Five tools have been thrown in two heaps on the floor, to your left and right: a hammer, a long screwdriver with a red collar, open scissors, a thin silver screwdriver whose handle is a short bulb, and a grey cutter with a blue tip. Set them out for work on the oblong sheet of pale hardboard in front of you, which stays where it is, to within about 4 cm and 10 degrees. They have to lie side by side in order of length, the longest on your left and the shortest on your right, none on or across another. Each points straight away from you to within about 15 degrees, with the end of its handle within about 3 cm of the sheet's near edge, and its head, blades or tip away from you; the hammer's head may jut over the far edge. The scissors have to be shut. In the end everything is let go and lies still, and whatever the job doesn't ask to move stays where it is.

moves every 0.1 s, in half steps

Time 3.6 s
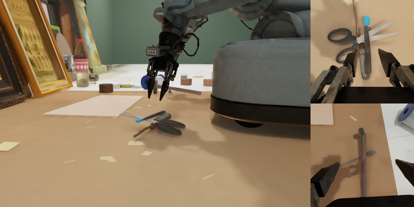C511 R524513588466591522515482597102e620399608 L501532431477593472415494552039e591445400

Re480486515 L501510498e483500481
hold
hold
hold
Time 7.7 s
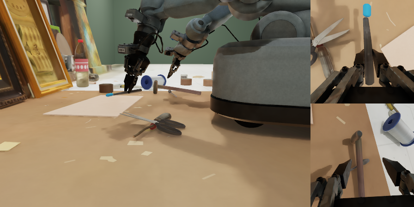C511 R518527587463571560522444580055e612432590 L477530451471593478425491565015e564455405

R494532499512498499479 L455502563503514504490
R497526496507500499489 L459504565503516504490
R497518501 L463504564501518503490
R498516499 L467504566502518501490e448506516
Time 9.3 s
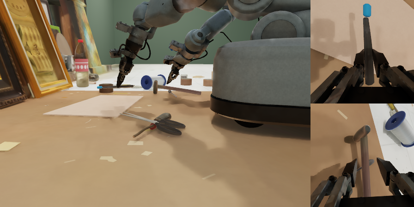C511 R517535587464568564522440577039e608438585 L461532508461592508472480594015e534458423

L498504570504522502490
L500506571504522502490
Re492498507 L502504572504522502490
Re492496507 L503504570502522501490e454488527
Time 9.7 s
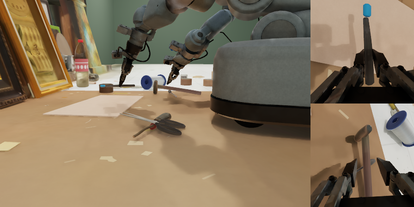C511 R517535586463568563522440577039e608438586 L461533522462591517488477597015e528457428

R500498504 L500506571503520499490e450484527
L497506572504522502490
L501510569504522502490
L502516565502520501490
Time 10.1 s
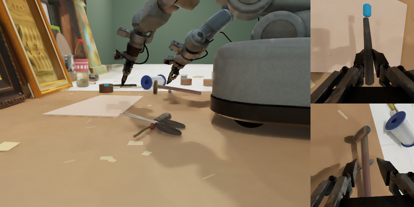C511 R517535587464568564521440577039e607438586 L462534538465590525503474597015e520454435

L499518559502518501490e460482534
L498522552502516501490e458478529
L493524534502512501490
L498524528500510500490
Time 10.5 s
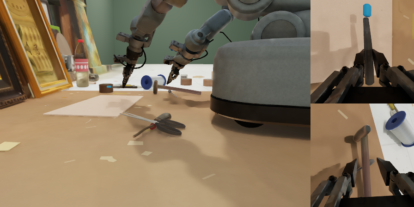C511 R517535587464568564522440577039e607438586 L462538548468590531514472595015e514451441

L498530519500506500490
L499532517500504500490
L498524504e476486509
L497518501e474486503
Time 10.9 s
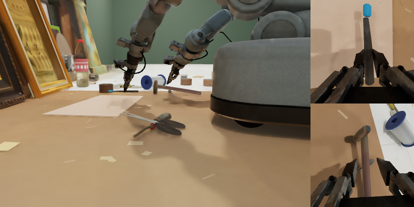C511 R517535587464568564522440577039e607438586 L462543551470590532516472595015e512450445

L492518498
L495516496
L498512499
L497510501
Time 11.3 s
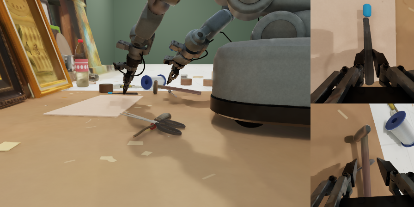C511 R517535587464568564522440577039e607438586 L462546551470590532516472595015e511449446

L496514498e484490501
L496514498e481490502
L494514495
L494516493
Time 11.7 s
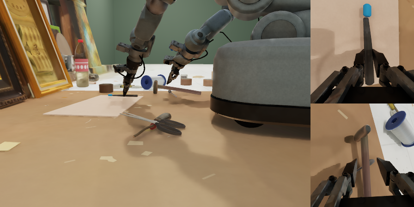C511 R517535587464568564522440577039e607438586 L462549551469590532516472595015e509448447

L497510496500500500515
L498502499500500500515
L498500499499500502513
L498500499499500502505e487494499
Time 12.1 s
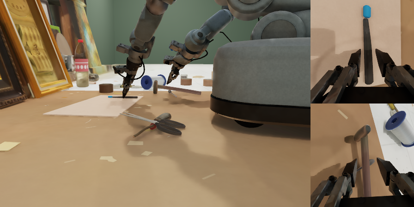C511 R517535587464568564522440577039e607438586 L462550551470590532516472595029e509447447

Le487494499
L495500497
L495502496
hold
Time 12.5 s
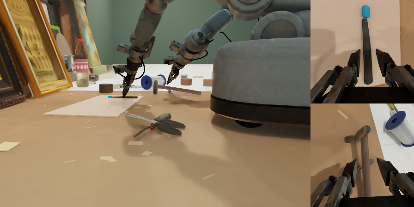C511 R517535587464568564522440577039e607438586 L462550551469590531517473595029e508447447

hold
hold
hold
hold
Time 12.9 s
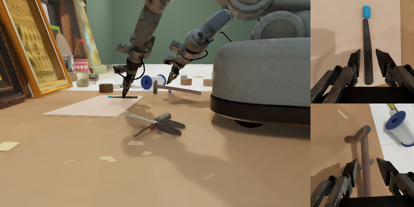C511 R517535587464568564522440577039e607438586 L461550551469590531516473595029e508447447

R502510505 L502490496
R503520512 L504480495
R508532521 L508468497
R508536526 L513460500
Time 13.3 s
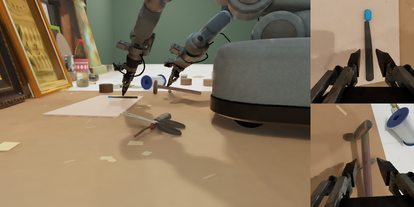C511 R518540590463568563522440577039e607438586 L462546549468590531516473595029e507447443

R510536527 L516456490
R508532526 L518454484e486496460
R508528521 L519456478499502502500e484494459
R505524518 L516454475496504503500
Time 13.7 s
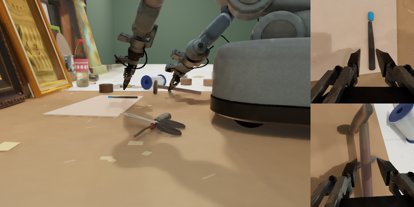C511 R519546595464568564522440577039e606438586 L464538544468590529516475595029e504446436

R503516508499500497461 L519454474496504503500
R500508500499500497461 L518456471
R497502496500500500473 L520460472498502504500
R496502498500500500480 L522462468496502503500
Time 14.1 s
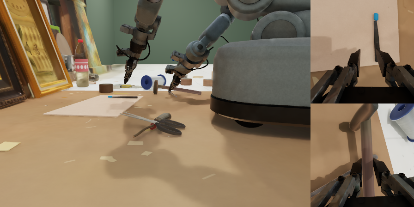C511 R520547595465568564521439577021e606438586 L466530536466590527518478596029e503445428

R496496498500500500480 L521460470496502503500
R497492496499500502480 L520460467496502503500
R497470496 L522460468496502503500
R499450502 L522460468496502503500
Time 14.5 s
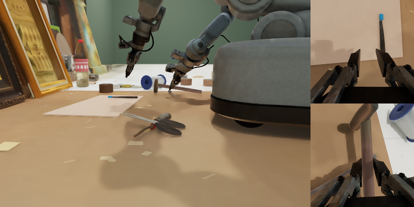C511 R520544595465569563521440577021e607437588 L469522528464590523519482597029e502444421

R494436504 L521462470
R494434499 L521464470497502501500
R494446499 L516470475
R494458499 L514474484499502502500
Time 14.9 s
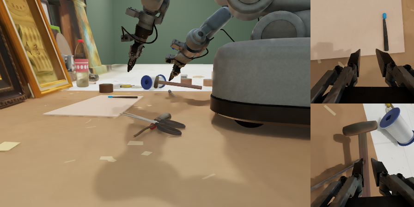C511 R519533595464568564522440577008e609432591 L471516522463590522520485597029e502443416

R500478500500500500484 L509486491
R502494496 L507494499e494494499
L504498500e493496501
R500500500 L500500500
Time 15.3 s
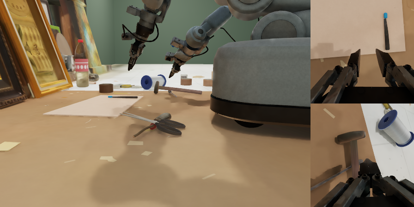C511 R519531595464568563522440577000e610431592 L472515521463590521520485597029e501442415

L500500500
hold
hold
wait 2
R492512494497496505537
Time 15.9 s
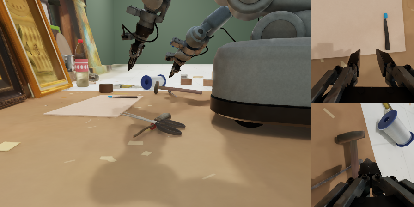C511 R518531595463568563522440577004e609431592 L472515521463590521520485597029e501442414

R485524491496492509537
R487538494495492506529
R486544498496492509510
R491542509497494505500
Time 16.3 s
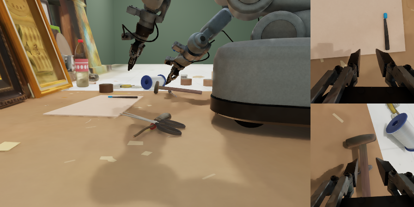C511 R515538594455568558521445581036e609432592 L472515521463590522520485597029e501442414

R503544517499498502500
R502536523
R505538522
R505534522
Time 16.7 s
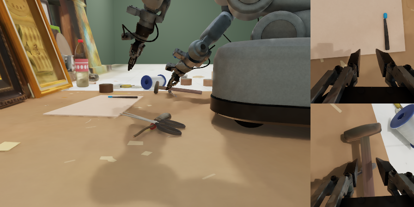C511 R516546598454568558522445581036e608434591 L472515521463590522520485597029e501442414

R504530520
R503520512501498498464
R500508504501498498464
R498502499500500500476
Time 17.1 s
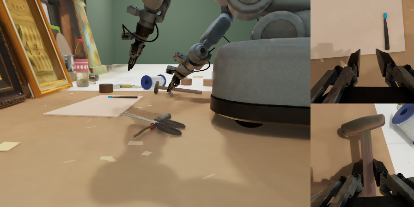C511 R517549600455568558521445581017e607434590 L472515521463590522520485597029e501442414

R497500501500500500483
R497500501500500500483
R497500501499500502483
R498496499
R498490499
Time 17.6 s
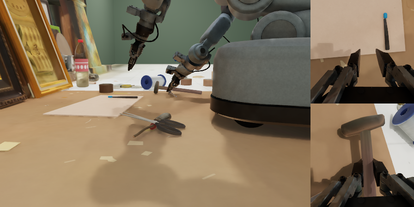C511 R517549599455568558521445581017e607434590 L472515521463590522520485597029e501442414

R500476500
R498464504
R496452505
R495448502
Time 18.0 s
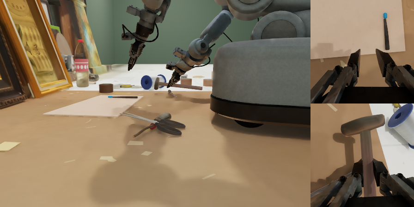C511 R517543600455568558521445581017e609431593 L472515521463590522520485597029e501442414

R496448500
R496452498e519480511
R497462501e517486506
R496468503
